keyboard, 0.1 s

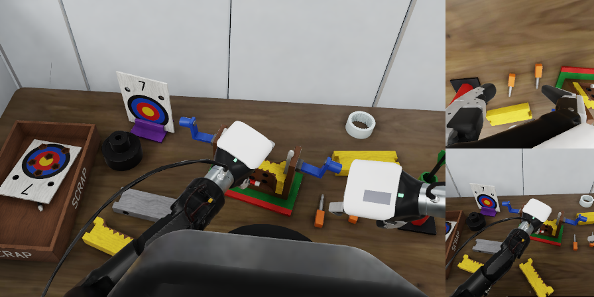R 244 651 349, 5 98 21, -96 -1 28, 59, tips -5 100 187, -5 178 181, -14 122 115, -33 124 111, -52 128 109. L 71 711 499, 25 91 33, 58 -42 69, 57, tips 10 102 184, 8 178 179, 17 123 114, 36 124 110, 55 128 108. Camera 815, 0 79 61, 100 0 0

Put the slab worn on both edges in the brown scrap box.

R> d6 r2 e1 z8 L> d1 r1 w5 k4 q2 x3
